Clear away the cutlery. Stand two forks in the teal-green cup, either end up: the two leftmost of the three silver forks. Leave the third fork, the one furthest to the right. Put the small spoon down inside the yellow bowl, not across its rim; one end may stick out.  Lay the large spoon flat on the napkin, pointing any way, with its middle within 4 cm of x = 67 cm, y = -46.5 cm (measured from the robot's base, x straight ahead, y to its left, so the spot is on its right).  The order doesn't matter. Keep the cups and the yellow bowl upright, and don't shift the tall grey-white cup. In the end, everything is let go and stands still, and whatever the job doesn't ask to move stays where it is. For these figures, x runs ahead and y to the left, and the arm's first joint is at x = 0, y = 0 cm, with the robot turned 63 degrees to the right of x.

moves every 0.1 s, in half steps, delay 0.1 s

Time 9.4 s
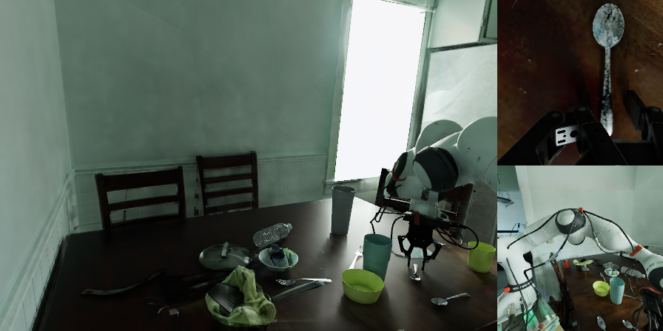C513 R650643486482593468413501550040e619529407

R509530519
R509532519
R509536519
R509538519
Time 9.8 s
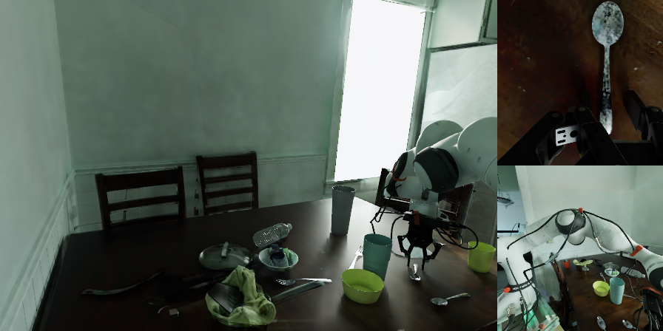C513 R650643487482593469413500550040e620529407

R500500500500500500500
hold
hold
hold
R500500500500500500460
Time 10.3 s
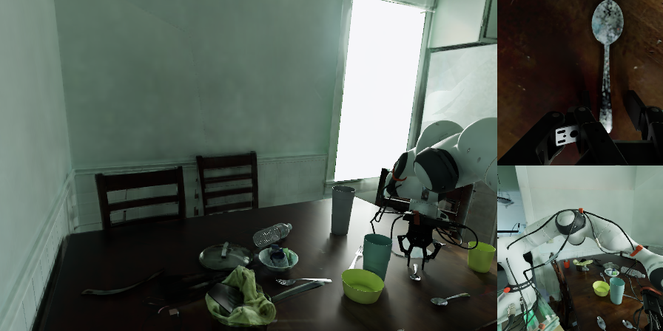C513 R651643487482593469413501550040e620529407

R500500500500500500460
R500502500500500500463
R500502498500500500472
R500504498500500500482
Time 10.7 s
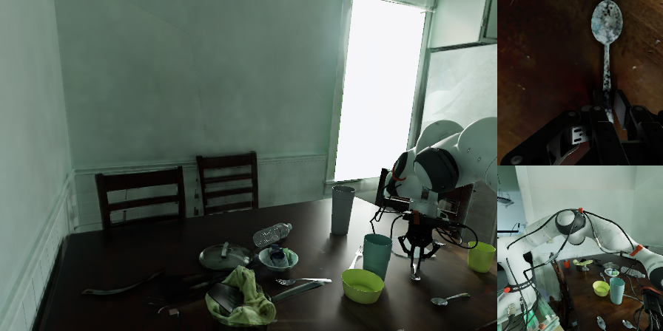C513 R650643487482593469413501550018e620529407

R500504498500500500483
R500504498500500500483
R500504498500500500483
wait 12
R498496494
R497488490
R490472471502508500490
R483454457504514498490
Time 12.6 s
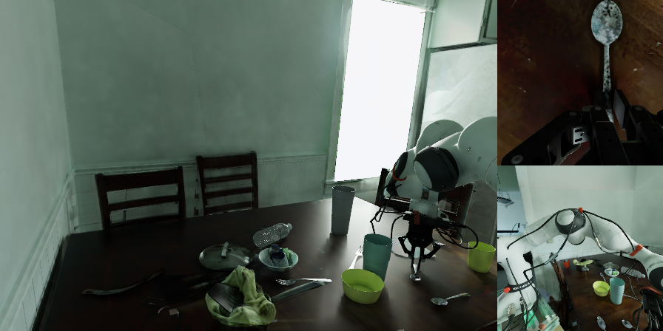C513 R650643486482593468414501550017e619527407

R476440442508528495490
R470428434512540493490
R465420426515552491490
R461418419519562491490
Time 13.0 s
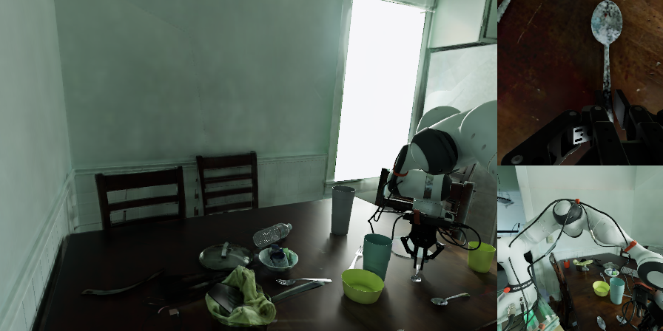C513 R648639479482594472420503561017e614516403

R462418413519570489490
R460418407519576487490
R458414401519582485490
R457412397519586483490
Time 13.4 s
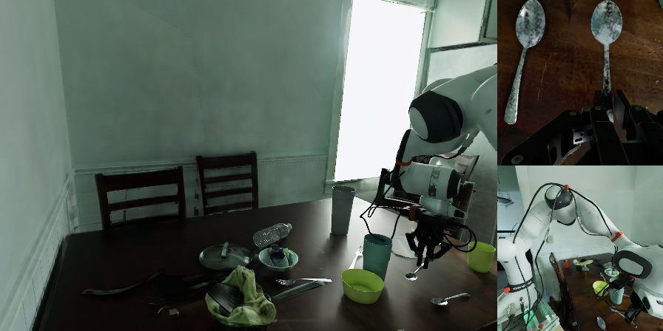C513 R644631467484597483444505583017e605499392

R455412397517588483490
R454412399517586483490
R458418409513578485490
R463426419511570487490
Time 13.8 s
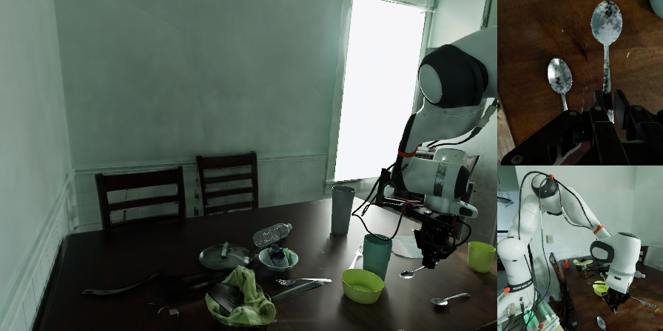C513 R638621452493600494484505599017e599483374

R466434436509562491490
R471442450508556493490
R470450462508550495490
R468454472508546497490
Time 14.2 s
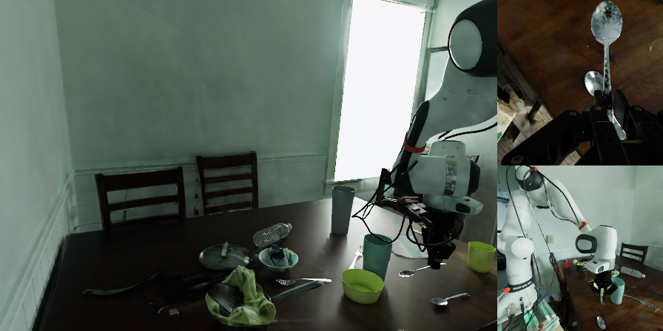C513 R633614440502600496513504599017e599474358

R445462482506556494490
R424468491503566490490
R405476506499576484490
R397478519495582480490
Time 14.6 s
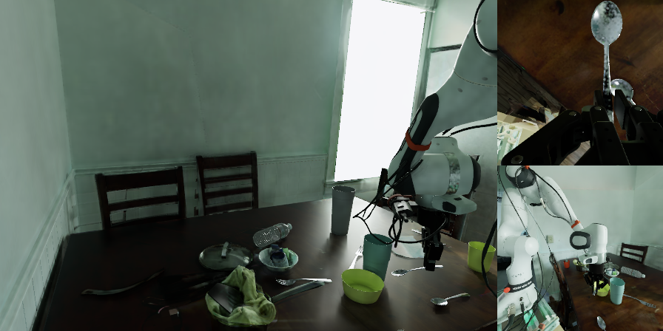C513 R624612433505600494540504592017e599471350

R400480534494584476490
R403482546492584475490
R408488552491572479490
R412494554493564484490
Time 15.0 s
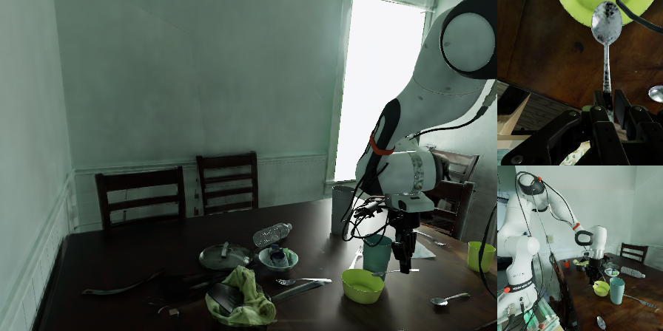C513 R607613431510598484572503569017e585476348

R434498554497544490490
R451498551500528496490
R469494546502516500490
R479490543504512504490
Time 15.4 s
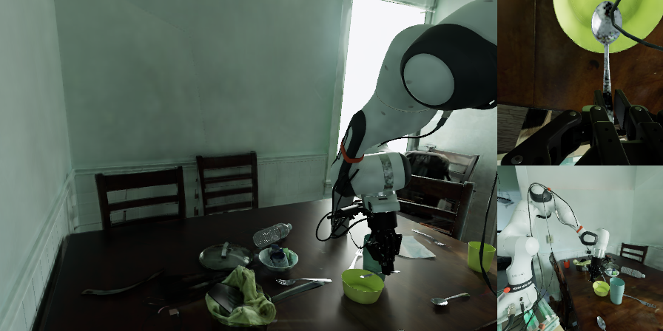C513 R598615433515596478585499553017e574483350

R483484541504508506490
R483482539504508506490
R481480539504506506490
R479480539504506506490
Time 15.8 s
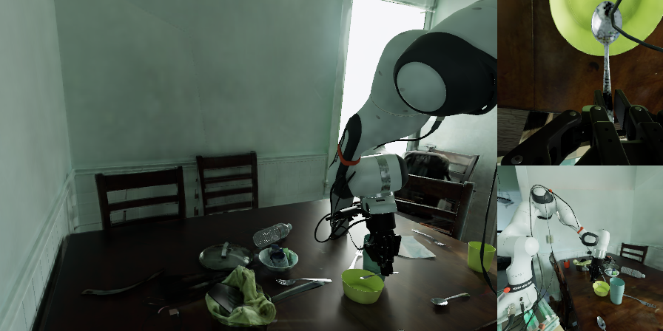C513 R598616433515596477586499551017e572484351

R480480537504506506490
R484482533504504504490
R492488524
R497494512
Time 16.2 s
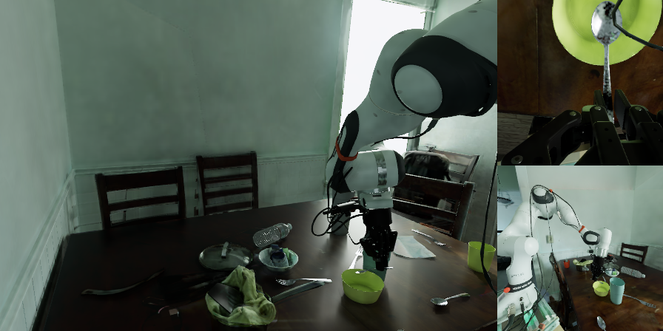C513 R595614437512597478587500550017e572485352

hold
hold
R502500496
hold
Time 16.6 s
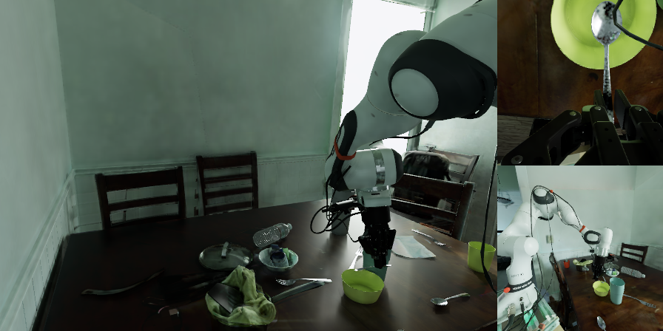C513 R595614438512597478587500549017e572485353

hold
hold
hold
hold
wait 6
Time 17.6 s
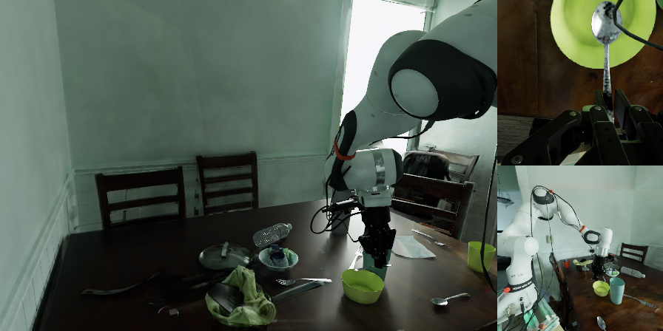C513 R595614438512597479587500549017e571486352

hold
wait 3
R500512500
R498524500
R498550502
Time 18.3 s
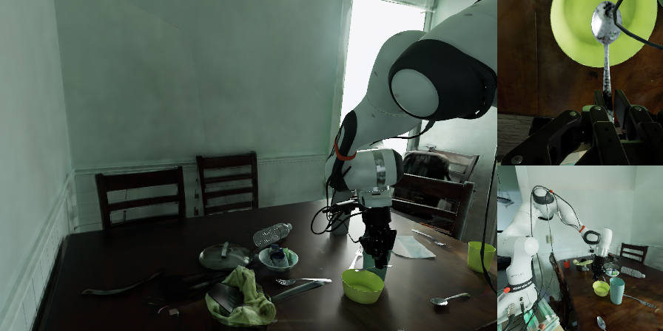C513 R595614437512597478587500549017e571486352

R498572506
R503580510
R509578513
R513562515
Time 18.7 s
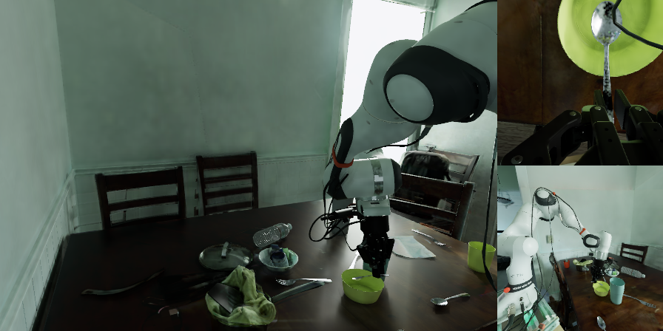C513 R594621436510597478587502549017e570488355

R511548515
R507532516
R503522518
R503518518
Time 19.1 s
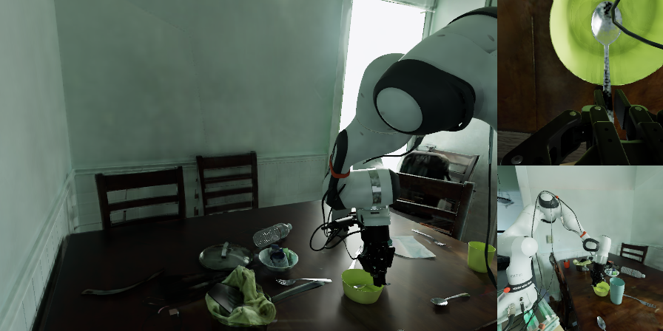C513 R595626436511597477587501549017e568491357

R503516518
R503516518502500500523
R503516518502500500523
R503514516502500498523
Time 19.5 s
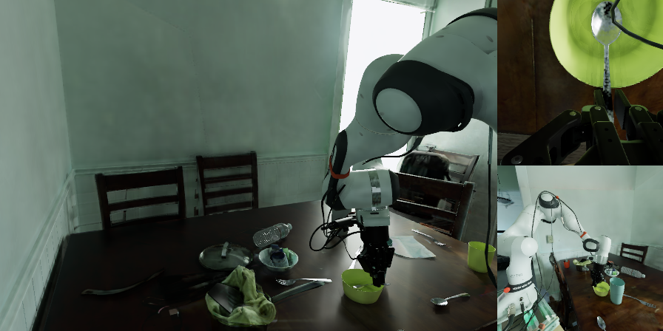C513 R595627436511597478587501549021e568491358

R503510510502500498515
R502506506500500498506
hold
hold
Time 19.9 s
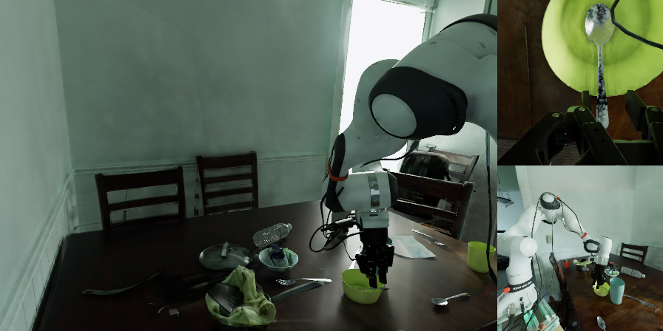C513 R595628438512597479587500549040e567492359

hold
R498498496
R498498496
R498498496
R498498496
R498498496
R498498496
R498498496
R498498496
R498498496
R498498496
R498498496
R500498496
R500498498
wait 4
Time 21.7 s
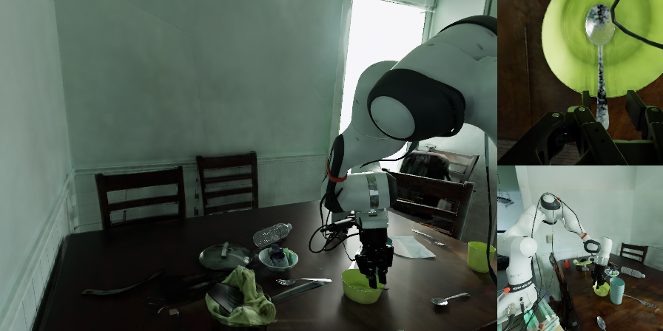C513 R595629438512597478587500549040e567493359

hold
R498492500
R496486502502498500500
R473480520506482502500
R450474535510466505500
R428478553515444509500
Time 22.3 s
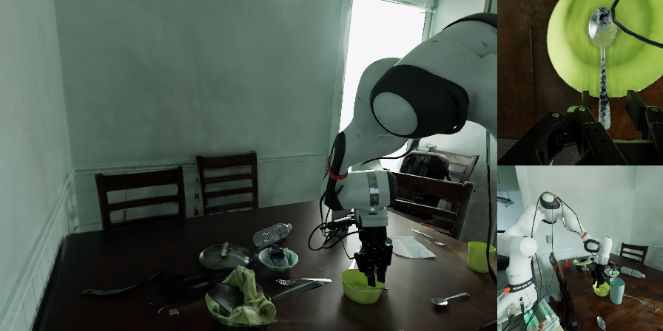C513 R593627439510597479586502551040e568492359

R418484563521428511500
R416496567521420515500
R418504567521416515500
R421510573519416519500
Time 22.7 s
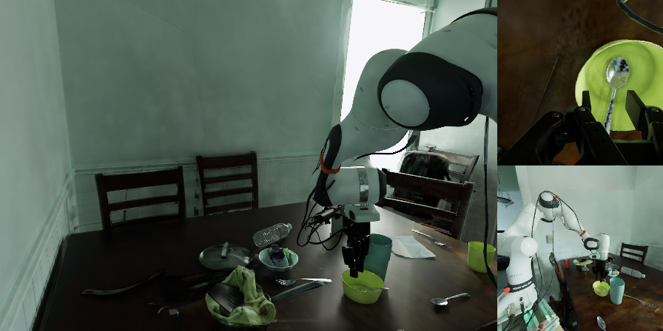C513 R581625447507599491565502576040e570490358

R425514577517416521500
R429522578512420525500
R435530576510422525500
R448542565507430522500
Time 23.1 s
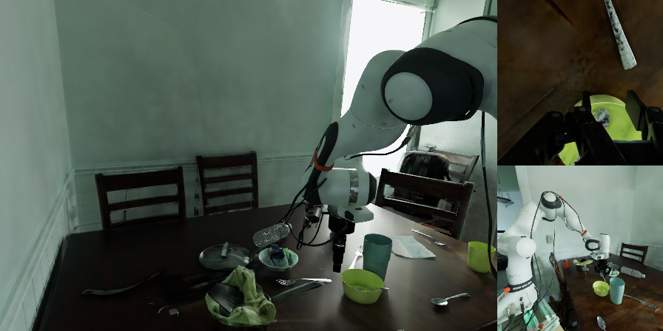C513 R569626456497600499530502596040e573490363

R458554553505438518500
R473566538505450512500
R482578527503458508500
R491578517502470502500
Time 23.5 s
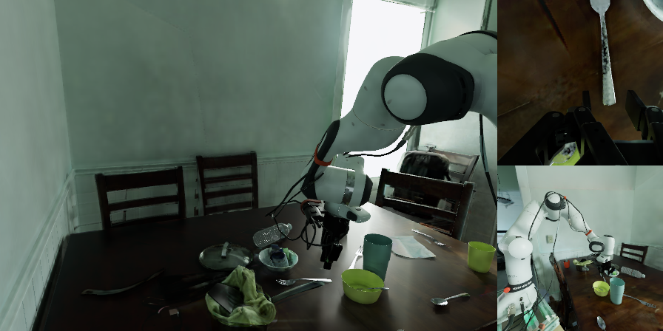C513 R563629463484599499501501600040e577492370

R495572512502480498500
R497558510502488496500
R495546508502492496500
R497538508502494496500
